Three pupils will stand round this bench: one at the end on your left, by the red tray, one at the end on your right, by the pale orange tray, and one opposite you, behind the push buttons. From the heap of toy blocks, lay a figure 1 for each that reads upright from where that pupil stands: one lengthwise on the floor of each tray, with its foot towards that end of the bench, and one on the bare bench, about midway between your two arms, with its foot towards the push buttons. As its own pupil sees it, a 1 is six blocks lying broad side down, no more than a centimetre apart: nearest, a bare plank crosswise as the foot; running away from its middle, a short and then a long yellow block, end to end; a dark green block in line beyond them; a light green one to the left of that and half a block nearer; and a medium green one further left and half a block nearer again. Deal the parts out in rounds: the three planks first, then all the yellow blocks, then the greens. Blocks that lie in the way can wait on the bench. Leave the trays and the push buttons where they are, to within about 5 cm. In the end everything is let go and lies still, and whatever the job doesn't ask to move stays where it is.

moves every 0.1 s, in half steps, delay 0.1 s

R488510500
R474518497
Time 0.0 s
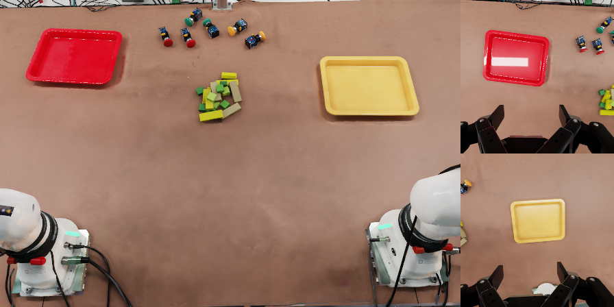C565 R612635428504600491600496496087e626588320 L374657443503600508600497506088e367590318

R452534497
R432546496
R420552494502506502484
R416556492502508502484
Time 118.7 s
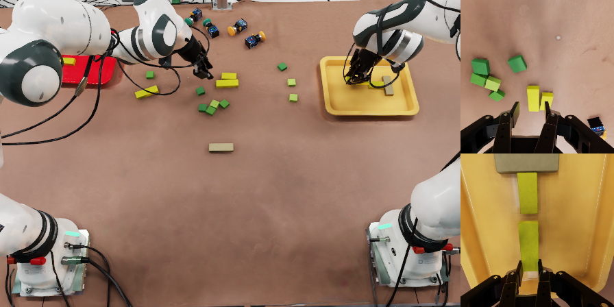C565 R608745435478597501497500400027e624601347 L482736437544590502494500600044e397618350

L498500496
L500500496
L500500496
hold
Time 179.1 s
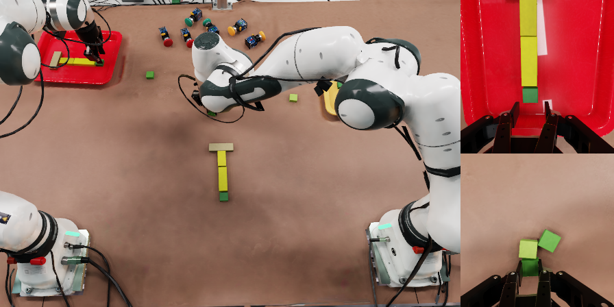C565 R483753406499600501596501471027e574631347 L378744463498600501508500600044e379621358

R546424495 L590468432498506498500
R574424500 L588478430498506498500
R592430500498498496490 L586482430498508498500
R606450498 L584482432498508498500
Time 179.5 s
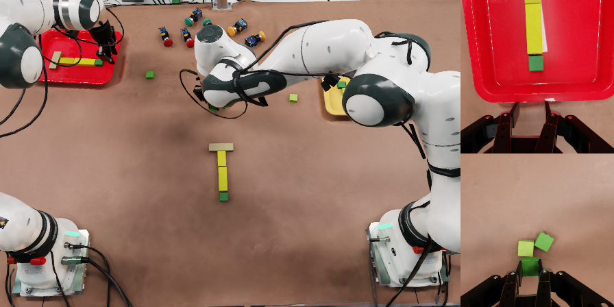C565 R488745408500600502596501471027e578625347 L392742458498600500512500599044e383617354

R610466496498496500490 L584482432500508498500
R608478494498496500490 L584482432500508500500
R606484490498496502490 L584482432500508500500
R606484490498496502490 L584482432500508498500
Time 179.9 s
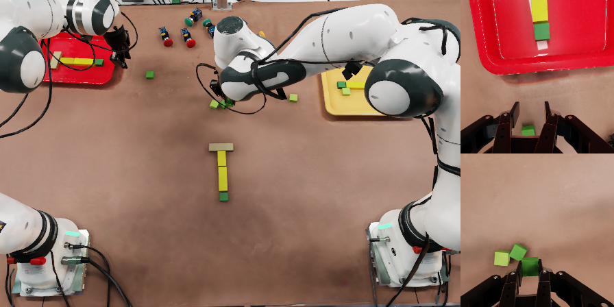C565 R503743410501600502597500474027e586616346 L405741452498600500517501599044e387615351

R602482490498496502490 L584482432500508498500
R602482490496496502490 L580482434498508498500
R602480492496496502490 L580480434498508500500
R600480492496496502490 L580480434498510500500
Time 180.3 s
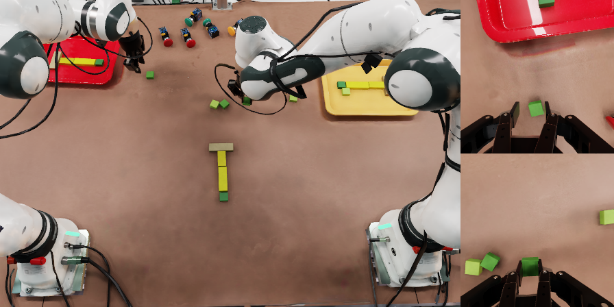C565 R518743411501600502598499478027e593610345 L419741446499600500521501598044e391613348

R598480492498496502490 L580480434498510500500
R598480492 L580482432498508500500
R596480492498498504490 L578482432498508500500
R598480494498498504490 L576482432498508500500
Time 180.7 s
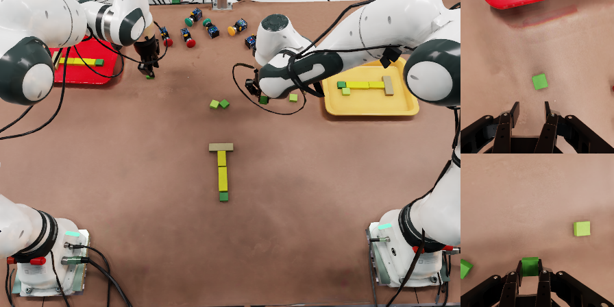C565 R533743412502600502598499482027e599606344 L432740441499600500526500596044e395613346

R598478496498496504490 L576480432498508500500
R598478496 L574480434498508500500
R596478496498498504490 L574480434498510500500
R594480496498498504490 L573480436498510500500
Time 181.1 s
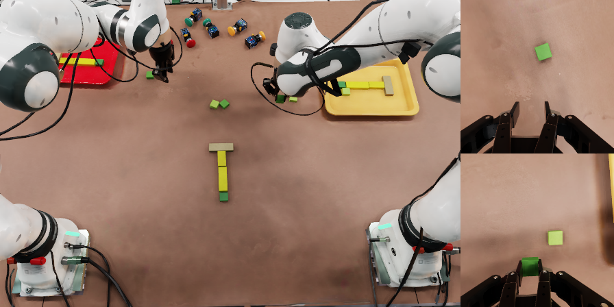C565 R549743413501600501599499486027e606601342 L447740433499600500532500595044e399613343

R594480498498498504490 L575480438498510500500
R594480498498498502490 L577480442498508500500
R594480500500498502490 L577480444498508500500
R594480500500498504490 L579480448498508500500
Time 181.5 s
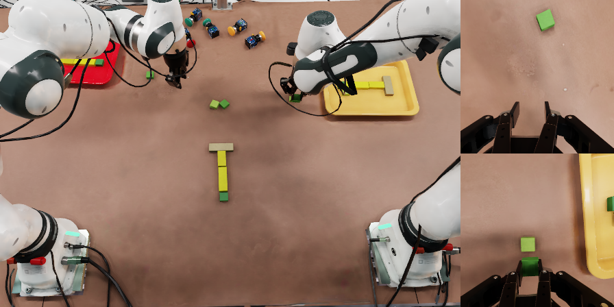C565 R563743414501600500599499490027e611599340 L460739426500600500536500593044e402613341

R596480502500498504490 L579482448496508502500
R598480502500498504490 L579484450496508502500
R598478504500498502490 L581490454498508502500
R596478504 L583494456498506502500
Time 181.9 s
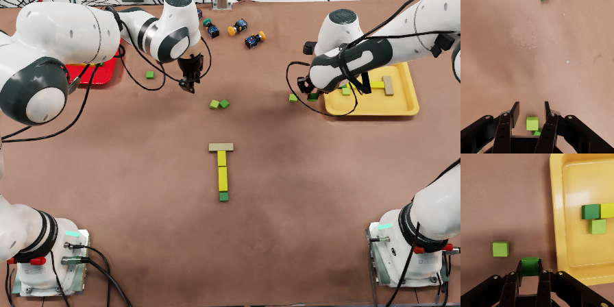C565 R578743415501600500600499494027e616597338 L472736420501600500540500592044e406613339

R594478504500498504490 L585498458498506504500
R594480504 L575500464
R594480504502498504490 L563500469
R594482504 L538502481
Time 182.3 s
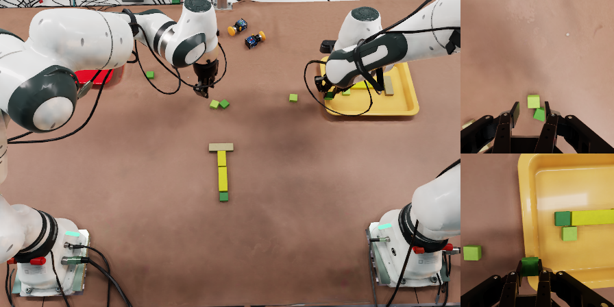C565 R593743416501600499600499497027e620595337 L484736415500600500542500591044e409615338

R588484502502500502490 L518502488
R564484501 L504500494
R552486501 L500500494
R542488501 L498498494
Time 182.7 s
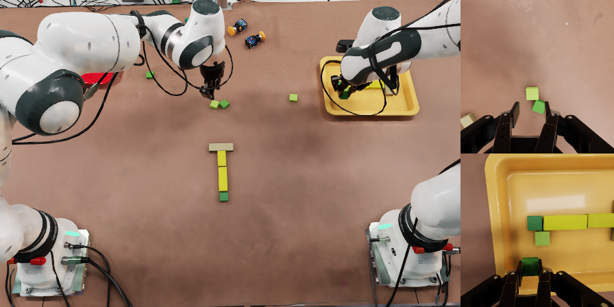C565 R603744417502600499600498498027e623595337 L485736414500600500542500591044e411616337

R540490503 L500498494
R538490503 L500500496
R532490503 L502500496
R520494502 L502502496
